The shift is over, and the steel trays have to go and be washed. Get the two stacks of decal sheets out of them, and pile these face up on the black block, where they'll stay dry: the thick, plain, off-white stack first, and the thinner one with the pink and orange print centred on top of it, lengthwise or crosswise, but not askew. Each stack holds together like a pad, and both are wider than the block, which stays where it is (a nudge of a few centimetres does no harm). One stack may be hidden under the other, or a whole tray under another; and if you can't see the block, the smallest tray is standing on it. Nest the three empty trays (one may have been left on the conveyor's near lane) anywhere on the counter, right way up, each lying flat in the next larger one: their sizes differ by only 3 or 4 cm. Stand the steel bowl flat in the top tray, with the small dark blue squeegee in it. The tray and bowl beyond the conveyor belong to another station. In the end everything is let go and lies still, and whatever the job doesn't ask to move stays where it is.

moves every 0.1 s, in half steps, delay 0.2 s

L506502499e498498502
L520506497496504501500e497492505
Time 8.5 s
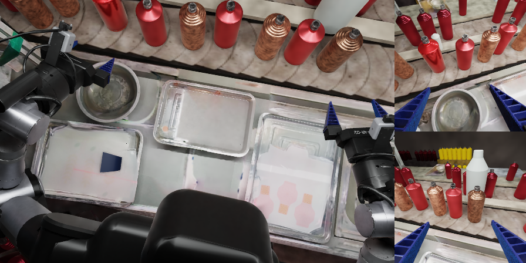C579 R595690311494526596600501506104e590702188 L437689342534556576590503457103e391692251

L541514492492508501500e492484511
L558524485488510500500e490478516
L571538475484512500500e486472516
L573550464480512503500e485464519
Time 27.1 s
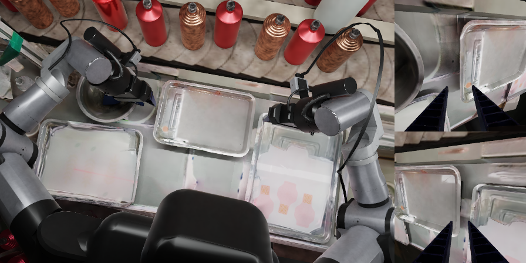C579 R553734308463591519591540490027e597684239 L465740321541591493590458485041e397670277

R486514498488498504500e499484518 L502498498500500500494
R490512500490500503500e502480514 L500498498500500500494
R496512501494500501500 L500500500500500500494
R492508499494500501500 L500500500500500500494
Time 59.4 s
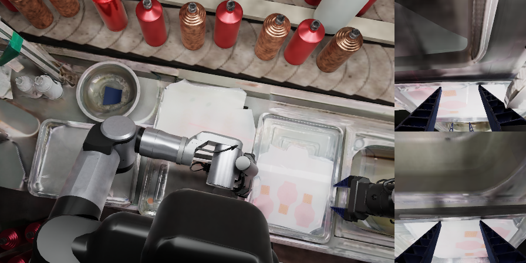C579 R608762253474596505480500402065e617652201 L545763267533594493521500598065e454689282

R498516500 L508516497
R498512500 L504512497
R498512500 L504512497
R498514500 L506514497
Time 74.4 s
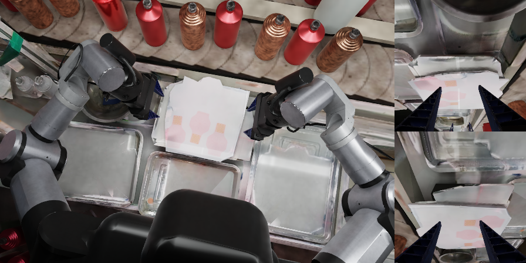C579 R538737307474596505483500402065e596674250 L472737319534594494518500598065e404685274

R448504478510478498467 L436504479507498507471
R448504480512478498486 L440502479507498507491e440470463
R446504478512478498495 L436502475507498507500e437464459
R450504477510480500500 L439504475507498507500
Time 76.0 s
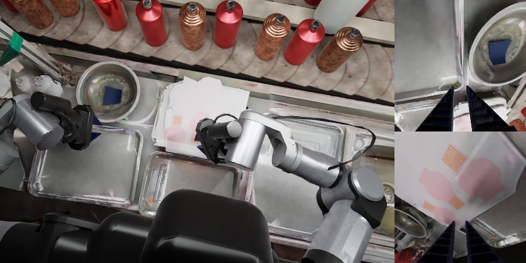C579 R499738291468593518543531415019e584682255 L424739300515597517513481597023e374668235

R463504485510480498500 L453508457505498505500
R462504488514478500500 L448510453505498507500
R465504485512478500500 L454510452503498506500
R464506487510480498500 L455510454505498505500
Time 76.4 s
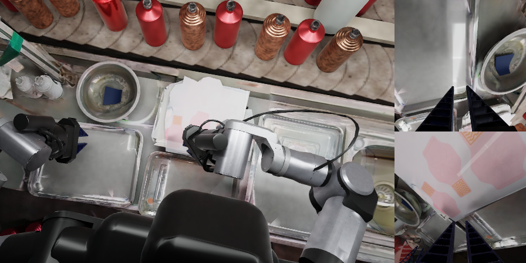C579 R489739287464591521557539428019e579684257 L413742290510597522512477596023e374667217

R460510488512478498500e470516505 L452512451507496505500
R464510489512480500500e474518502 L458510452505496505500
R466514491510480498500 L460512451505496505500
R460516492512478498500 L459514446505498505500
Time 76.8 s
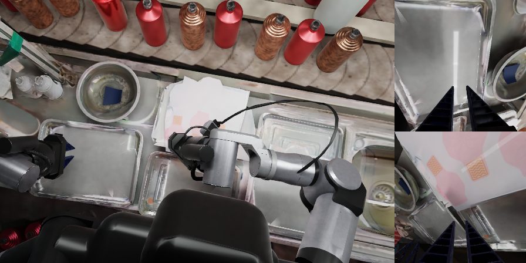C579 R482740284461590522567544440019e574685258 L404743282506596526512473596023e378667202

R467514495512482500500 L466514451503498506500
R467520497512480498500 L472514450505496505500
R460526500512476498500 L475518441507496505500
R465522499510482498500 L477516445505496505500
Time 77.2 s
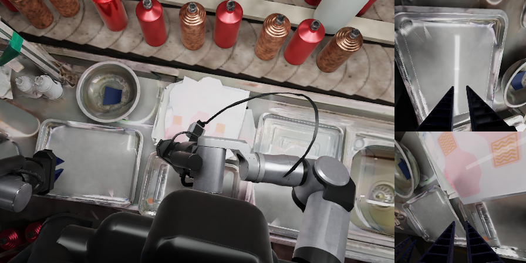C579 R474743282458588523576548455019e569687259 L397746273502595531512469594023e385665188

R470526503510484498500 L490518445503498504500
R466528503512480500500 L497522440505498503500
R470528505512482498500 L499522439505498503500
R485516506506490499500 L501514465
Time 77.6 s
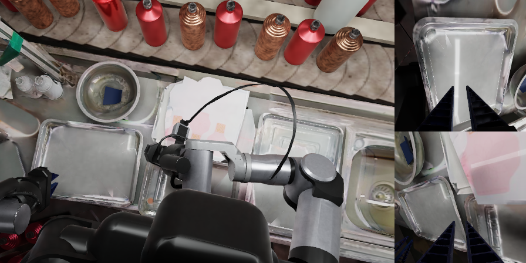C579 R465748281454586523581551472019e564688261 L393750262498593536512465593023e394663176

R487512506504492499500 L502510473500498502500
R487516506506492499500 L502510471
R484516502506492499500 L503512467500498502500
R490514503504494499500 L502510475
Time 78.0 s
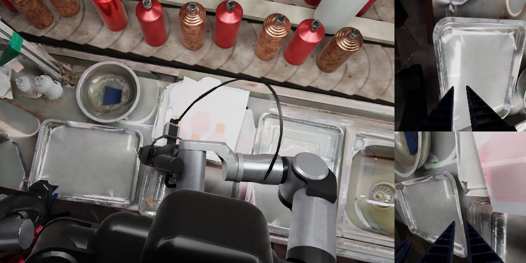C579 R461750282452585523583552481019e561688261 L393753255496593537512464592023e402661170

R493510505504494499500 L503508479502498500500
R495508507 L502506484
R495506505504498499500 L501508482
R495506505504496499500 L502506486
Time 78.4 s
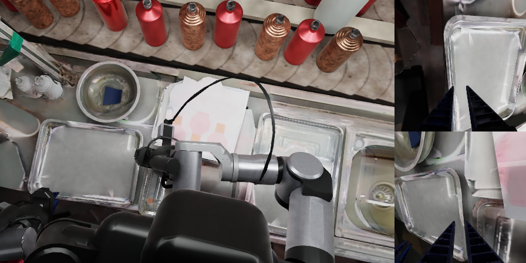C579 R459752282451585522584552486019e559689261 L393754251494592539511462592023e407660167

R494508503 L502506486500500500500
R497508505502498498500 L502506486
R499506504 L502504488
R501504504 L501502494
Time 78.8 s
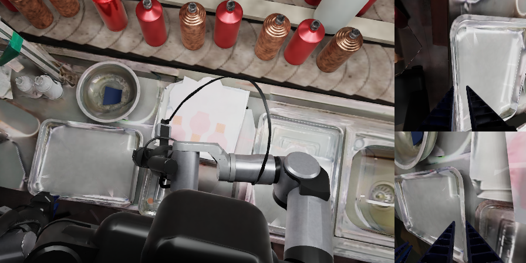C579 R457753282451584523585552489019e557689261 L393755249494592539512462592023e408659165

R502502502e503492506 L504502497
R503502504e503492506 L504502497
R505502505
R505502505
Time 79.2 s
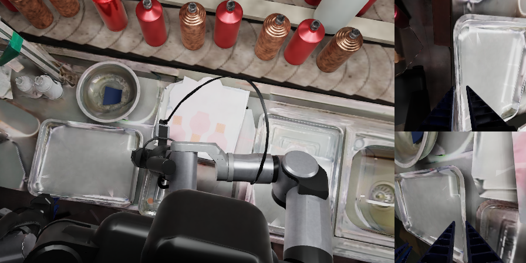C579 R457753282451584523585552489019e556688262 L393755248494592539512462592023e409659165

R505502505
R503502504
R503502504
R503502506
R505502505
R505502503
R503502504
R503502504
R503502504
R505502503
R505502503
R503504504
R503504506
R505502505
R503502504
R503502504
R503502504
R503502504
R503502504
R503502504
R497522505502500500500 L499518504
R491540505 L500534510
R494534501 L502528510
R496526503 L501522508500500500491
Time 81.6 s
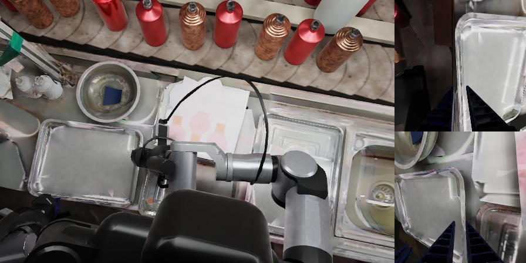C579 R456757282451584523585552490019e556689261 L393759249494592539512462592023e409661166

R494524503 L499524508500500502491
R494526501 L502522510502500500495
R496516503 L503514506
R498514502502500500491 L501510506
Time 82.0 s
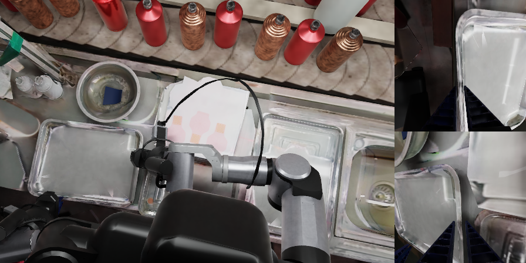C579 R454762282451584523585552490019e554691260 L393763250494592539512462592015e409666167

R496512503502500500491 L501510508
R496514501 L499512506
R496512503 L499512504
R498514502e497494505 L501510506
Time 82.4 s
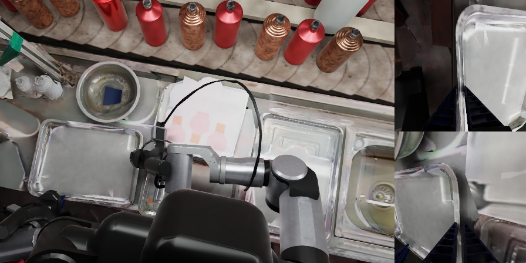C579 R453765283451584524585552490010e552692260 L394766251494592539511462592015e408669168

R498512500e497492507 L501510508
R500510502 L501508506
R502508502 L498504502
R506506501 L498504502
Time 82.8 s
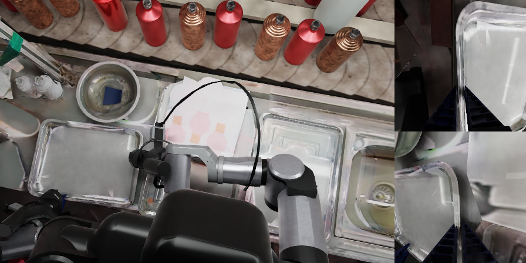C579 R452766283451584524585553491010e551691260 L394767252494592539512461592015e408670168

R506506501 L498504502
R506504499 L498504502
R506504499 L500504502
R506506501 L500504502
R506506501 L498504502
R506504501 L498504502
R506504501 L498504502
R506504501 L500504502
R506504501 L500504502
R506504501 L498504502
R504504501 L498504502
R504504501 L498504502
R504504501 L500504502
R504502501 L500500500500498500494
R504502501 L498496498500500500494
R504502499500500500491 L500494500500498500489
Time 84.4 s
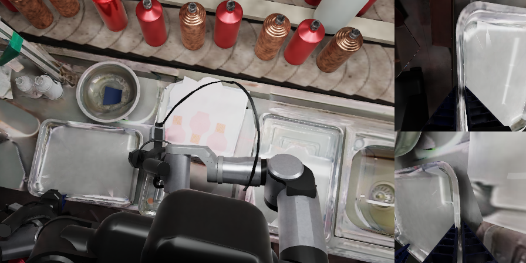C579 R452766283451584524585552491009e551691260 L394767251494592539511462592010e409670168

R504502499500500500491 L498496498500500502493
L498498498
hold
hold
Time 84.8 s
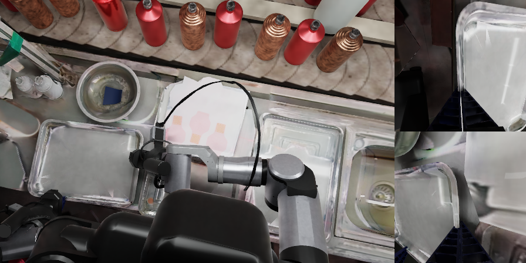C579 R453766283451584524585552490003e551691260 L394766251494592540511461591004e409670168

hold
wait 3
R491482493498502500498 L487482494498500500497
R481464485 L478462489496500499497
R479448483500502500498 L476452486498502500497
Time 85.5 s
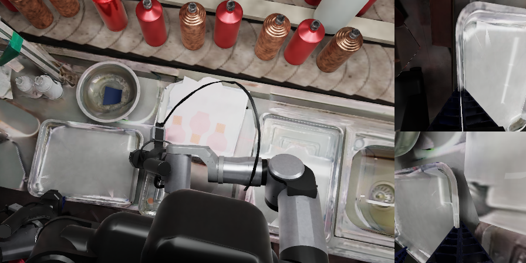C579 R452765281452585523585552489003e551691261 L393764251495592539511462592004e408666167

R482440487 L478450487500504502497
R486438488505504503498 L483448493502504502498
R492436489507506503498 L485446496503506504498
R501436494507506503498 L493446505503506504498
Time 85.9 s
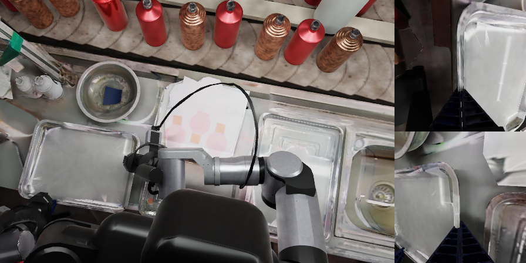C579 R450756278453585524585551486003e550689262 L390755249496592539514462591003e406657167

R506436501507506505498 L498446514505508503498
R501460504505504503498 L498468510502506502498
R495482505 L494490501
R495492505 L494500499
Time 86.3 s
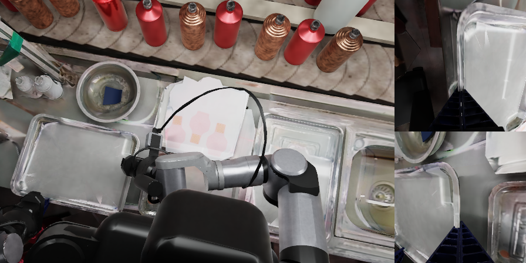C579 R452747276453584528584552484003e551687263 L390745251497591541519460590003e405649166

R495492505 L496502499
R495492505 L496500499
R495492505 L496500499
R495492505 L496502499
R497492505 L496502501
R497494505 L496502499
R496496503 L496502499
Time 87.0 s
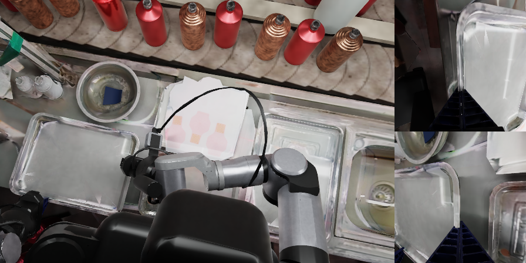C579 R451746276453584529584552484003e551687263 L390745251497591541519460590003e405648167

R498496502 L496502499
R498496502 L496502499
R517472518502506502498 L508478529502506502498
R535448533503514504498 L522454561502512502498
R539456543503514504498 L528458575502514502498
R537474541502510502498 L526476567502512502498
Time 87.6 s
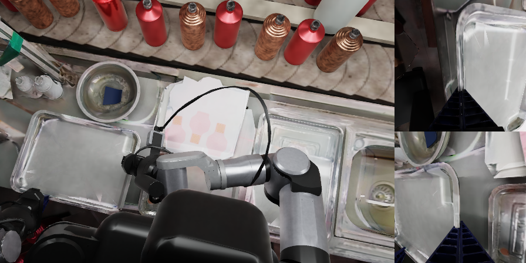C579 R455741280454583532582553481003e553686264 L393741257498591542523459588003e401649169

R532482538500510500498 L524484561502510502498
R534484539500510500498 L526486561500510502498
R537488543500510500498 L530488564500510500498
R535490541500508500498 L529490560500510500498
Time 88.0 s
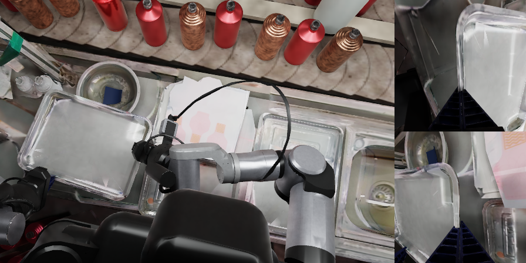C579 R463737289456583536580554474003e560683265 L399736271501591542530459586003e390653180

R536492539498508500498 L531492558500510500498
R541492540498508500498 L536494561498510500498
R538492539500508500498 L533494558498510500498
R542494536498508500498 L537496555498510500498
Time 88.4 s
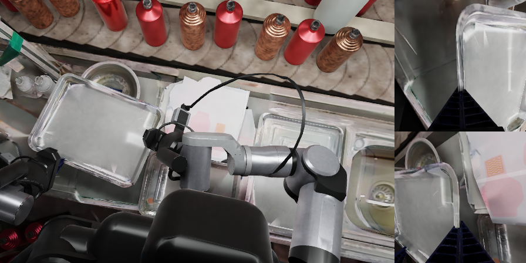C579 R470736296459583537579553469004e565681265 L405735282504591541535460585003e381657192

R548494533498510500497 L544498552498508500498
R546494533498510500497 L542496550500508500498
R552494522498508500497 L549496541498508500498
R559492515498508502497 L556494536496510501498
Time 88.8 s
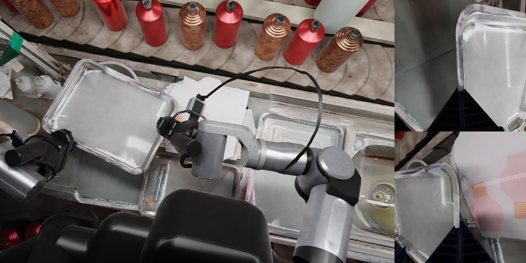C579 R480735303462584539577552464004e572678263 L414734293507591540540460583003e374659210

R558492511498508500497 L555494530496510501498
R561492503498508500497e544506473 L558494520498508500498
R568492494498508500497e551508464 L565494512498508500498
R553496490498508502497 L554496506498508500498
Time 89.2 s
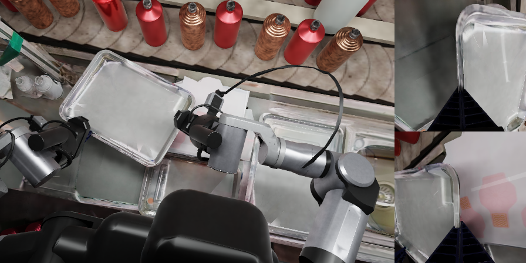C579 R494733305464584540575552458004e582677259 L428732299510592538545462581003e372657229

R549496488500506500497 L547498501498508502499
R554496484500506500497 L552498498498508502499
R556494483500508502497 L554496498498510502499
R554496482500508502497 L552498496498508502499e518534550
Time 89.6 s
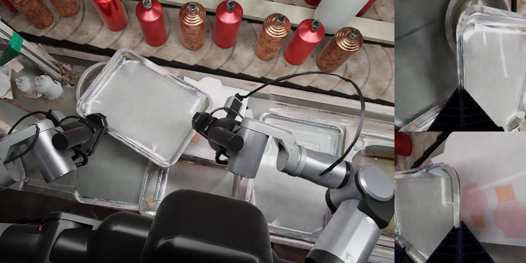C579 R504733303466585541573551454004e590677253 L438732300512592537549462579002e373657240

R557494479500508500497 L558498495500508502499e524552551
R563494476500508500497 L564498494500510500499
R540496486e528500461 L540498496500508500499
R542498483500506500497e528502457 L542500496500508502499
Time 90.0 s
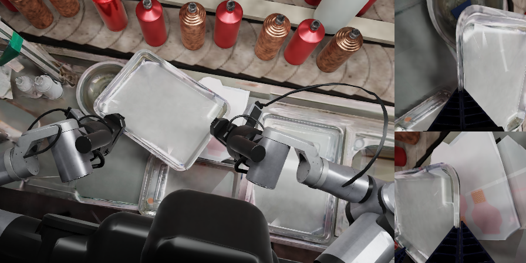C579 R516732299468585543570551450004e599675244 L450731300514592537554462575002e377664251

R557498477500510502497 L556500494500508502499
R559498477502510502497 L560498495500510500499
R559500475502510500497 L560500497500510500499
R563500474502510500497 L566500498500510502499
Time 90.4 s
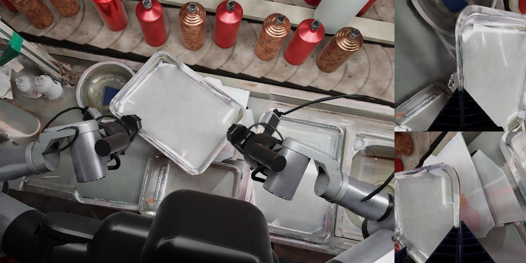C579 R527731295470584545566552446004e607672234 L460731299516592536558462572002e385673260

R561500474502510500497 L564500496500510502499
R561500473502510500497 L562500497502512500499e550508551
R563500472502510500497 L566500496502512500499e552500551
R561500474500510500497 L564500496502512502499
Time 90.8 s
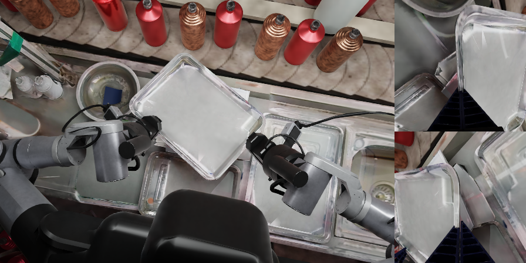C579 R540732290474584548562553442004e614664221 L474731299519592536563461568002e396680270

R561502473500510500497e515448437 L564500496502512502499
R562502468502512500497e508438436 L568502496502512500499e559496542
R558504469502512500497 L564502496502512500499e553484540
R558504469502510500497 L564502496502512502499
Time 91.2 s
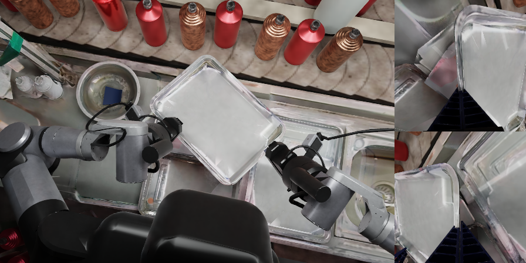C579 R553732284479583552558553438004e617651209 L488731298522591536568460562002e408682278

R562506466502512500497 L568504496502512502499
R554506467500510500497 L560504495500512500499
R545506467498510500497 L554504494500512500499e544480526
R548506468500510500497 L558504495502512500499e547474527
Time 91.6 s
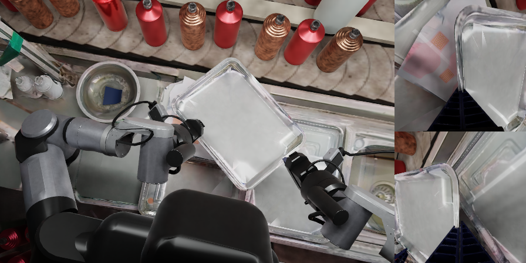C579 R565732278483582555552555435004e616634202 L501732298525590535572459555002e420681285

R545510467500508500497 L554506494502512502499
R542510467498508500497 L549506492502510502499
R538508470500510498497 L548504495502510500499
R538508470500510500497 L548504495502510500499
